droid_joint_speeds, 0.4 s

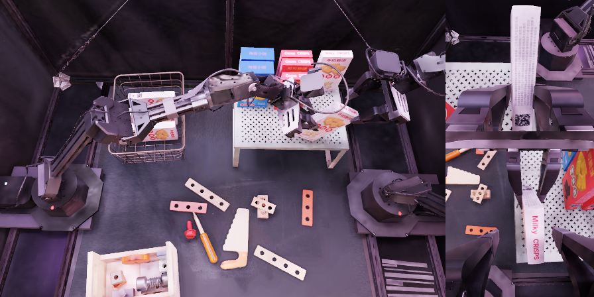R joints -72 -42 27 38 90 -68, 130 -291 327, 0 65 -76, 100 0 0, 57. L joints 16 43 -49 -24 45 25, 144 -227 241, -4 -83 -55, -100 2 4, 20. Camera -293 8 957, 44 0 -90, 2 -100 1

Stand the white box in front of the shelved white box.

[0.00, 0.00, 0.00, 0.00, 0.00, 0.00, 0.00, 0.00, 0.02, -0.04, 0.02, 0.03, -0.02, 1.00]
